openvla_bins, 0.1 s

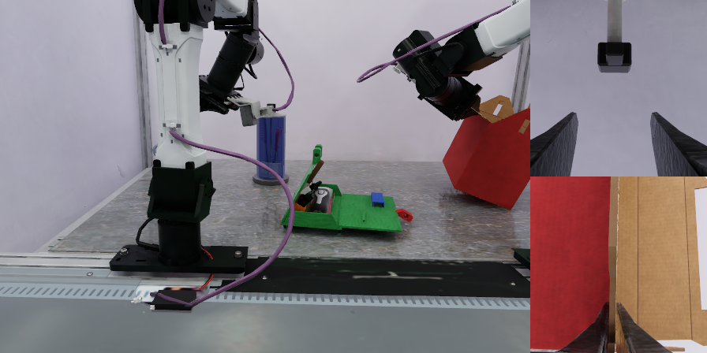R 441 -144 852, 63 1 78, 53 -74 -42, 2. L -167 -134 851, -48 80 36, -25 26 -93, 43. Camera 300, 0 -96 -26

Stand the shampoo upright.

131 129 127 128 128 128 0 128 128 128 128 128 128 129
